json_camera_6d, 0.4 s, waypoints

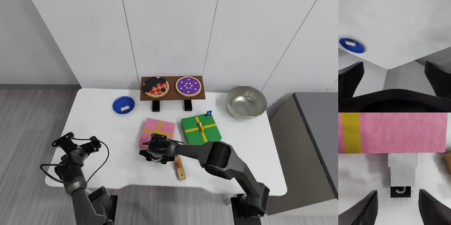R -52 226 973, 4 40 91, 97 19 -13, 45. L -357 150 836, -21 -7 97, -82 56 -14, 100. Camera 982, 0 -55 -84
{"right": {"position": [-0.052, 0.226, 0.973], "rotation": [0.222, -0.896, 0.386, 0.974, 0.186, -0.127], "gripper": 0.045}, "left": {"position": [-0.357, 0.150, 0.836], "rotation": [0.531, 0.828, 0.178, -0.821, 0.555, -0.136], "gripper": 0.100}}

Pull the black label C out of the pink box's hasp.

{"right": {"position": [-0.047, 0.232, 0.990], "rotation": [0.220, -0.900, 0.376, 0.974, 0.183, -0.133], "gripper": 0.044}, "left": {"position": [-0.359, 0.146, 0.834], "rotation": [0.529, 0.827, 0.188, -0.821, 0.555, -0.134], "gripper": 0.100}}
